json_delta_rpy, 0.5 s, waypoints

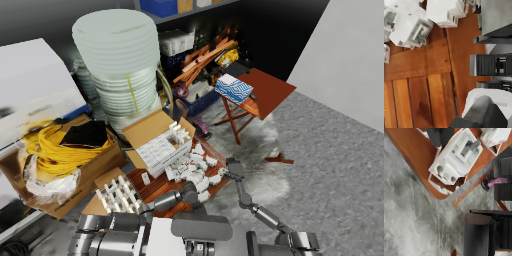R 546 -235 80, 18 18 -97, -91 39 -10, 66, tips -59 -55 144, -76 -129 142, -54 -150 141, -6 -90 64. L 228 38 59, 43 64 -63, -16 -63 -76, 0, tips -61 107 92, -55 108 108, -27 122 113, -11 105 33. Camera -44 32 1254, 64 2 -77, 7 -100 3

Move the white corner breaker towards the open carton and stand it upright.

{"right": {"position": {"x": -1.4, "y": 1.4, "z": -1.0}, "rotation": {"roll": 0.5, "pitch": 0.2, "yaw": 0.2}, "grip": 0.55, "thumb": {"thumb_x": 0.0, "thumb_y": -0.1, "thumb_z": 0.0}, "index": {"index_x": 0.2, "index_y": 0.4, "index_z": -0.1}, "middle": {"middle_x": 0.3, "middle_y": 0.5, "middle_z": -0.1}, "ring": {"ring_x": 0.0, "ring_y": 0.0, "ring_z": -0.1}}, "left": {"position": {"x": -0.8, "y": 1.2, "z": -0.9}, "rotation": {"roll": 0.2, "pitch": 0.1, "yaw": 0.0}, "thumb": {"thumb_x": 0.2, "thumb_y": -0.6, "thumb_z": 1.6}, "middle": {"middle_x": -0.2, "middle_y": 0.7, "middle_z": 0.5}}}
